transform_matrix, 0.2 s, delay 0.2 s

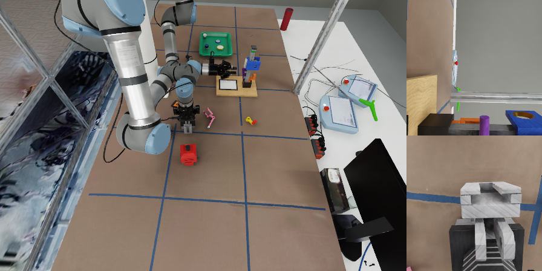R 278 -335 77, -3 26 -96, -99 -13 0, 77. L 556 42 116, 100 3 0, 0 1 100, 32. Camera 410 -1103 1005, -3 57 -82, 100 6 1
right matrix: 0.126 -0.991 -0.033 0.278 -0.956 -0.130 0.264 -0.335 -0.266 -0.001 -0.964 0.077; gripper: 0.077
left matrix: -0.029 -0.002 1.000 0.556 1.000 0.009 0.029 0.042 -0.009 1.000 0.002 0.116; gripper: 0.032

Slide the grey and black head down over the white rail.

right matrix: 0.128 -0.991 -0.032 0.278 -0.956 -0.131 0.262 -0.332 -0.264 -0.003 -0.964 0.066; gripper: 0.078
left matrix: -0.030 -0.002 1.000 0.556 1.000 0.009 0.030 0.042 -0.010 1.000 0.002 0.116
